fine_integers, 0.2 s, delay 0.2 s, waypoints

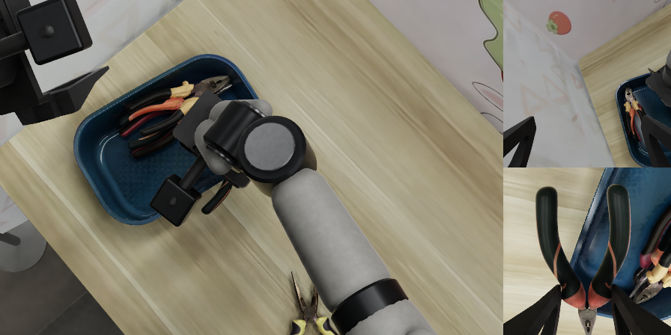R 342 128 105, 7 2 -100, -19 98 1, 42. L 279 255 371, 79 2 -61, -30 -85 -43, 89. Camera 218 -56 1017, 14 16 -98, 75 -66 0
34222,12759,10463,-2990,30536,227,4161,27908,25483,37076,-25109,6943,-12317,8929

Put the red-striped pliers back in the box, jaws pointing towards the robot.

38943,5997,10463,-11912,28173,587,0,27908,25483,37076,-25109,6943,-12317,8929
